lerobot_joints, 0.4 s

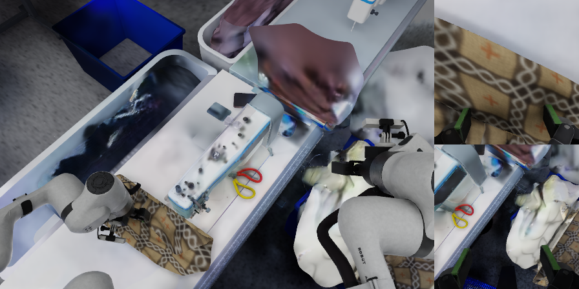R joints -4 -63 -8 -160 -2 127 -5, 351 -343 409, 51 1 -86, -3 -100 -2, 86. L joints -77 -64 102 -156 91 120 140, 353 308 21, 2 -1 -100, 15 99 0, 86. Camera -1 13 1161, 49 -1 -87, -3 -100 0
{"right_j1.pos": -4.0, "right_j2.pos": -63.5, "right_j3.pos": -7.7, "right_j4.pos": -160.4, "right_j5.pos": -2.4, "right_j6.pos": 127.3, "right_j7.pos": -4.7, "right_grip.pos": 100, "left_j1.pos": -76.6, "left_j2.pos": -63.9, "left_j3.pos": 102.4, "left_j4.pos": -156.3, "left_j5.pos": 90.5, "left_j6.pos": 119.8, "left_j7.pos": 140.3, "left_grip.pos": 100}

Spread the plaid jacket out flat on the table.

{"right_j1.pos": -4.0, "right_j2.pos": -63.5, "right_j3.pos": -7.7, "right_j4.pos": -160.4, "right_j5.pos": -2.4, "right_j6.pos": 127.3, "right_j7.pos": -4.7, "right_grip.pos": 100, "left_j1.pos": -76.1, "left_j2.pos": -62.8, "left_j3.pos": 103.8, "left_j4.pos": -160.9, "left_j5.pos": 93.0, "left_j6.pos": 119.8, "left_j7.pos": 135.6, "left_grip.pos": 100}
